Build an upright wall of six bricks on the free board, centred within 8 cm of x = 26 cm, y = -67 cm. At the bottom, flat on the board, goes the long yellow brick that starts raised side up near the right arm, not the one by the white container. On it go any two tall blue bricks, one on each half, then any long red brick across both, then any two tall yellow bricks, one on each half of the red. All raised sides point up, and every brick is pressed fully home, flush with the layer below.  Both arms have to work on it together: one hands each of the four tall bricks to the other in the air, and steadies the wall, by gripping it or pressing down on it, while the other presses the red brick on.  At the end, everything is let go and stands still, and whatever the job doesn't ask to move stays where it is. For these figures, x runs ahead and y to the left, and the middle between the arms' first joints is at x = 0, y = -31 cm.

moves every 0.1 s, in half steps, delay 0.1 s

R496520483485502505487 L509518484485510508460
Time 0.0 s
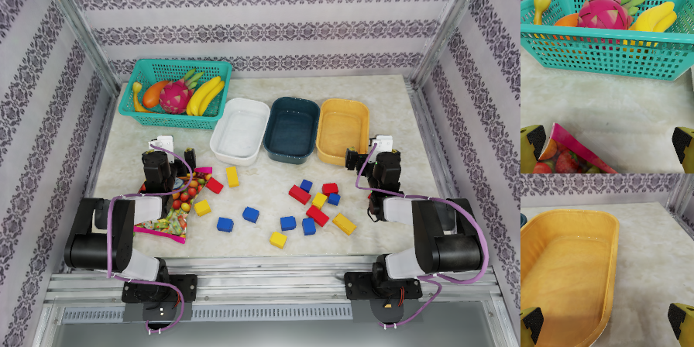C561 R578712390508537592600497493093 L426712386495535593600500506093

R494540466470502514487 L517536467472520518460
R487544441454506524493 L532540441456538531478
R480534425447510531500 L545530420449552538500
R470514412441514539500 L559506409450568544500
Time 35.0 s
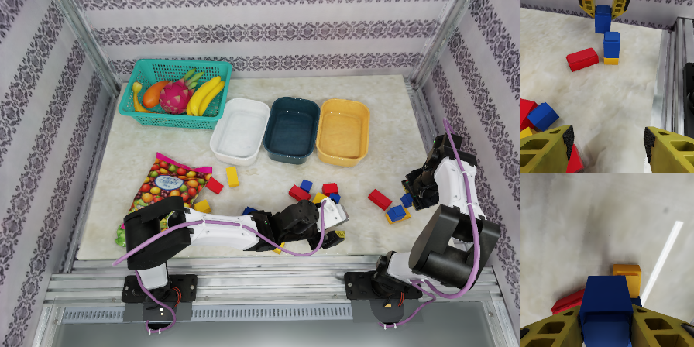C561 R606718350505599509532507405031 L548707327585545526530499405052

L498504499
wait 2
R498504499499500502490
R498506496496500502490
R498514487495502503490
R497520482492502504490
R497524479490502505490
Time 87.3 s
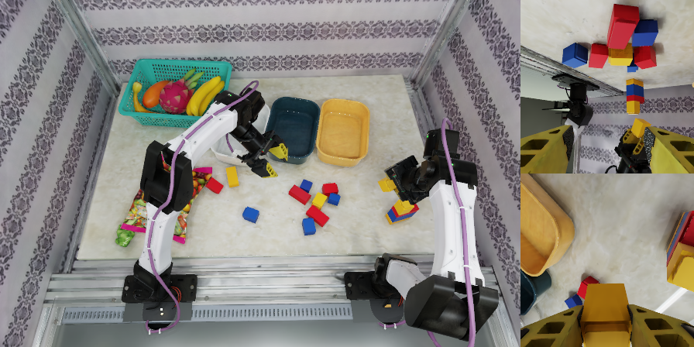C561 R592695351495594535545533417031 L510697361565568466547499588052

R625494461461530478490 L485496490
R600506469465524483490 L487496491
R555524478471514494490 L490496494
R524534484476508498490 L494498495
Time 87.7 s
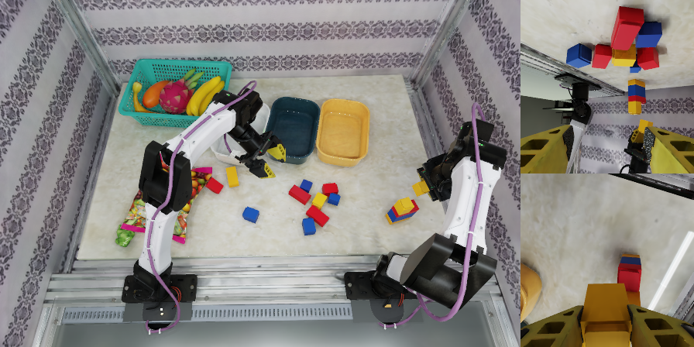C561 R609697349507598518533515407031 L508697360565568465547501588052

R503534487482502503490
R493536486483500504490
R492530485486502504490
R492522488487502502490
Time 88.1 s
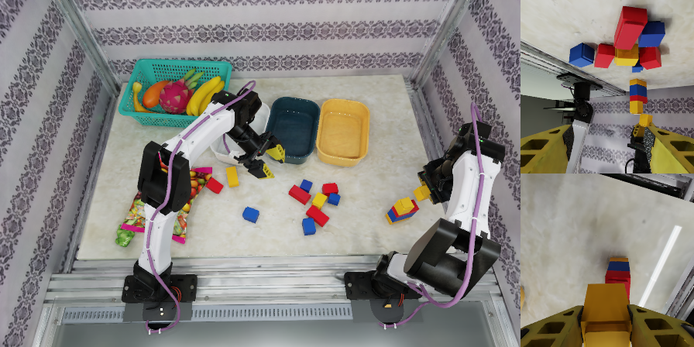C561 R609702347505599511532509406031 L508697359564568465547501588052

R496512492493502499490
R499508492494502500490
R499508492
R501506493
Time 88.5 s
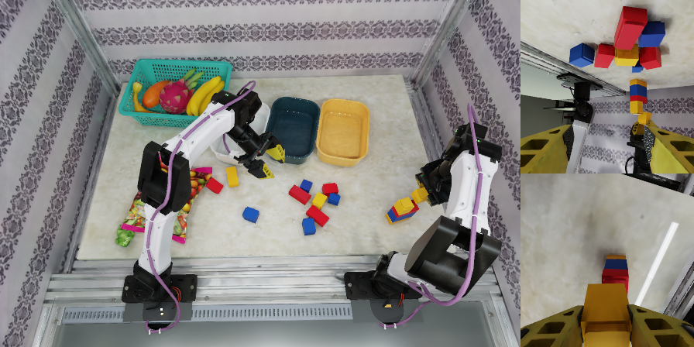C561 R609703347505599510532508406031 L508697359564568465547501588052

R501506493
R501506493
R501506493
R500504494
R500502494
hold
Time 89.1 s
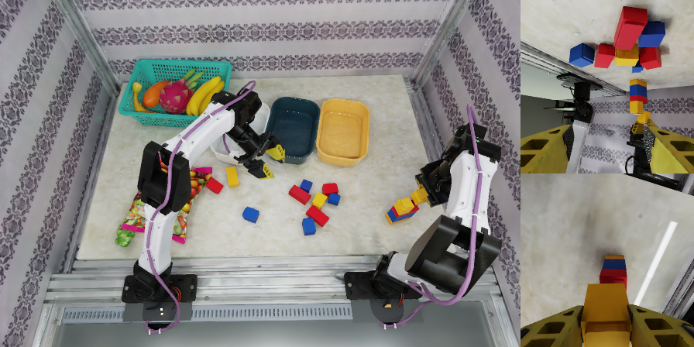C561 R609703347505600509532507405031 L508697359564568465547501588052

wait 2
R498506499497500500490
R495512496495502503490
R491522495490502505490
R488530495486500507490
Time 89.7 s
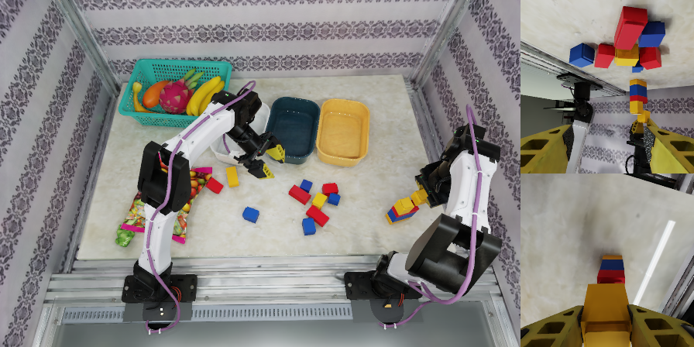C561 R609705346504600506530505405031 L508697359564568465547501588052

R488528495489500507490
R490522497490498505490
R494510498
R496502502
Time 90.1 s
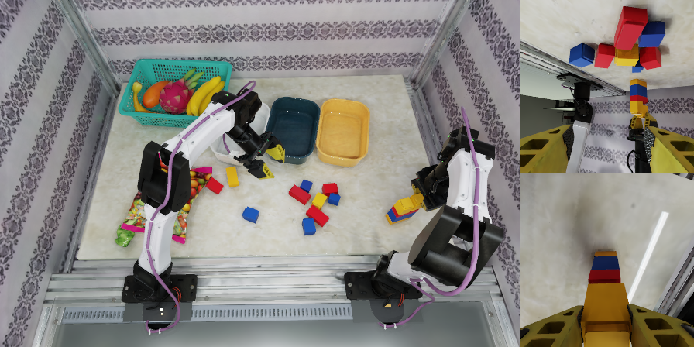C561 R608709345501600500530500405031 L508697359564568465547501588052

R496500502
R496500502
R496500502
hold
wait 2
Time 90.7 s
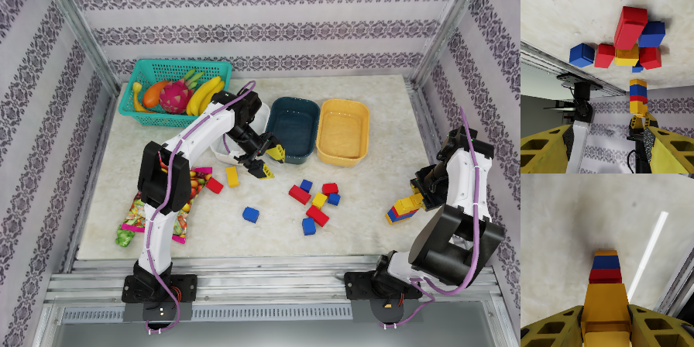C561 R607709345501600500531500405031 L508697359564568465547501588052

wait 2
R500504500
R500508500496500502490
R500512500495500503490
R500514500493500505490
R500512500495500503490
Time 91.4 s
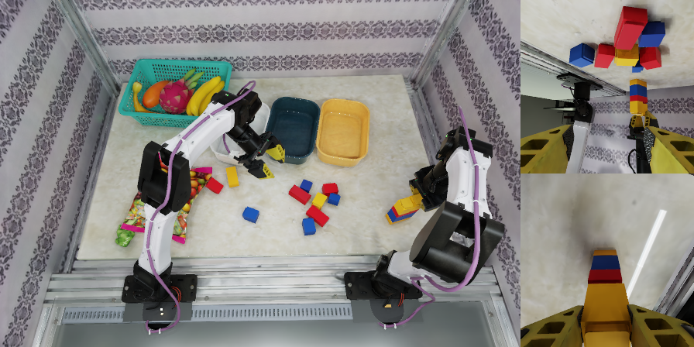C561 R607711345500600497531498405031 L508697359564568465547501588052

R500512500495500503490
R498516496492500504490
R498518493493500502490
R496522489492500504490
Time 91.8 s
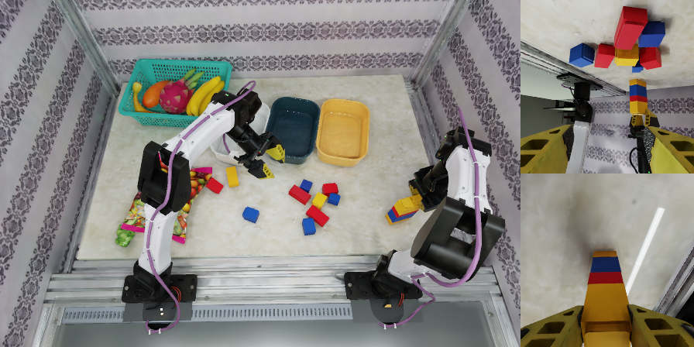C561 R607712345499600496531496405031 L508697359564568465547501588052

R496528486489500504490
R496528486489500504490
R495530485489500504490
R496530486489500504490
R496530486489500504490
R496520489492500504490
R500510494496500502490
R500504497499500502490
R500500500
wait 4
R500500500500500500524
R500500500500500500524
R500500500500500500522
hold
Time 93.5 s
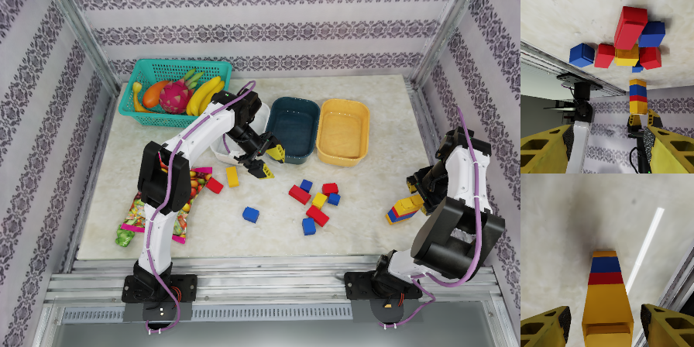C561 R607712345499600496531496405053 L508697359564568465547501588052

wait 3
R497492495499500502500
R495484490496500502500
R493468489
R493450486495500503500
R497434495
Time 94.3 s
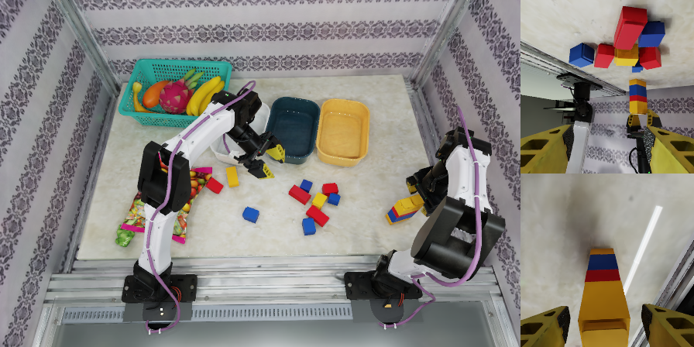C561 R607711344498600494531495405054 L508697359564568465547501588052

R498428496499500502500
R498440496499500502500
R497454495499500502500
R496470492
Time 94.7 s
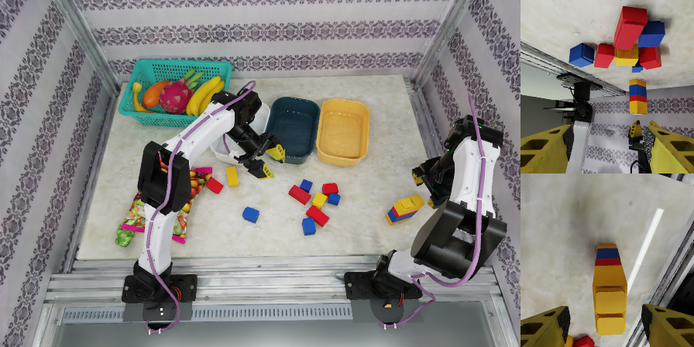C561 R607701346499600497531497405054 L508697359564568465547501588052

R498478493
R498484493
R498488496
R498488496
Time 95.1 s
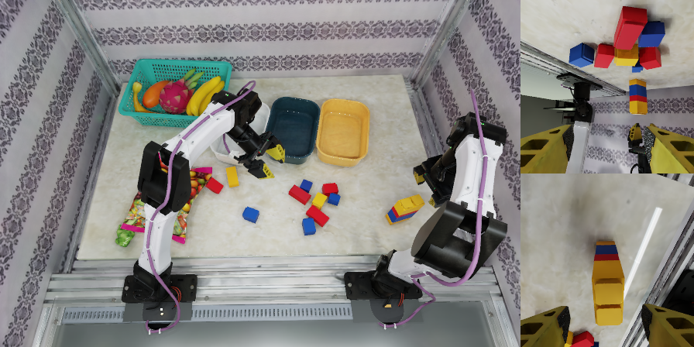C561 R607700345499600496531496405054 L508697359564568465547501588052

R500488497
R500488497
R500490497
R500494497
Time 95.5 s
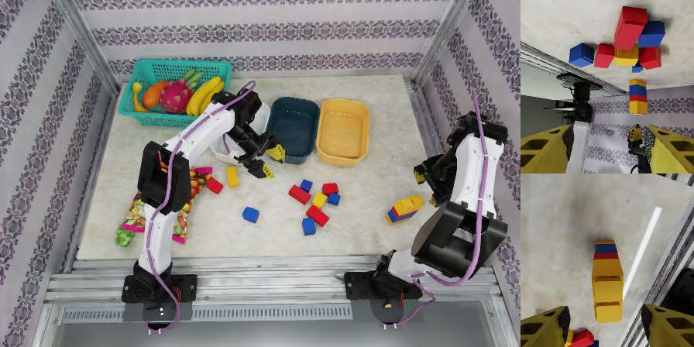C561 R607699345499600496531496405054 L508697359564568465547501588052

hold
hold
hold
hold
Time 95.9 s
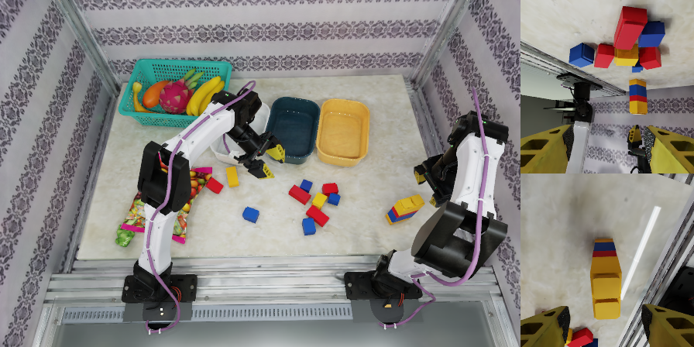C561 R607698345499600495531496405054 L508697359564568465547501588052

hold
hold
hold
hold
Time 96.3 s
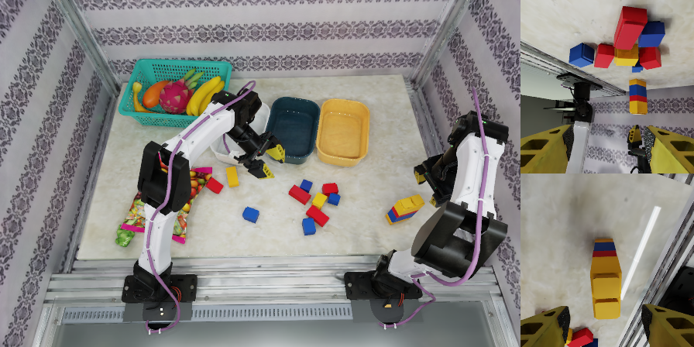C561 R607698345499600495531496405054 L508697359564568465547501588052

hold
hold
hold
hold
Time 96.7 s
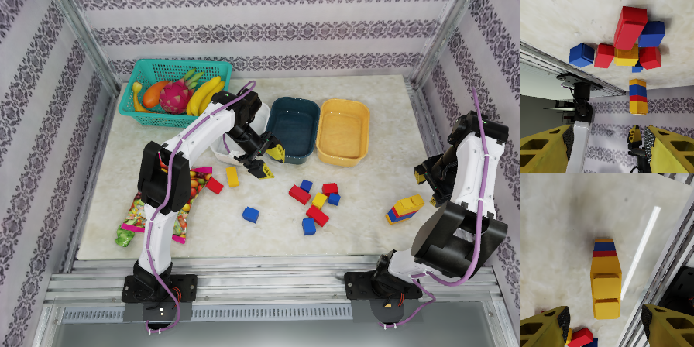C561 R607698345499600495531496405054 L508697359564568465547501588052

hold
hold
hold
hold
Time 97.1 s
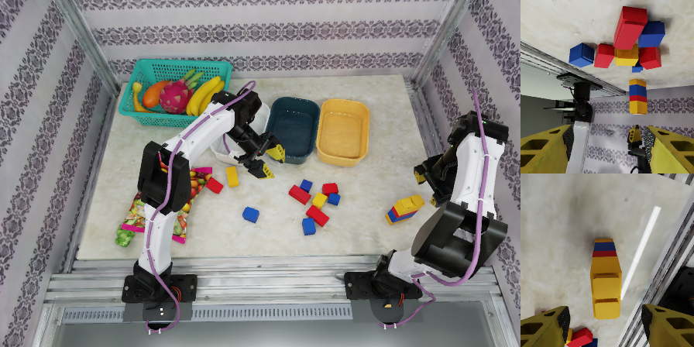C561 R607698345499600495531496405054 L508697359564568465547501588052

done
